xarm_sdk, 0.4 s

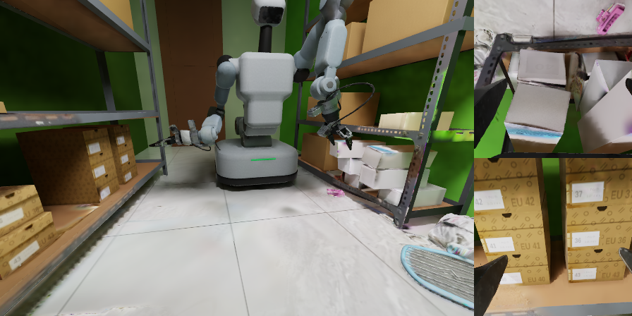R 69 -619 233, -8 -99 -15, -100 9 0, 101. L 322 290 224, 0 47 -88, -100 0 0, 101. Camera 1021 -325 401, -95 15 -27, 16 99 -1
right.set_servo_cartesian([69.1, -618.8, 232.9, -179.8, -81.6, -95.1])
right.set_gripper_position(849)
left.set_servo_cartesian([321.7, 290.5, 224.2, -179.7, 27.9, -89.6])
left.set_gripper_position(850)

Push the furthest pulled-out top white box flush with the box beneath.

right.set_servo_cartesian([69.1, -618.8, 232.9, -179.9, -81.6, -94.9])
right.set_gripper_position(850)
left.set_servo_cartesian([311.5, 294.5, 220.8, -179.5, 28.4, -90.5])
left.set_gripper_position(604)
